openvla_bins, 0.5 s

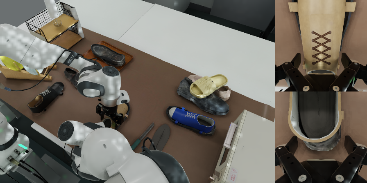R -182 241 997, 19 29 94, 88 38 -29, 87. L -148 166 1029, -11 73 68, 88 39 -27, 87. Camera 965, 1 -60 -80

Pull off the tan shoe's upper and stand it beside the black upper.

127 128 128 128 128 128 254 128 128 128 128 128 128 255
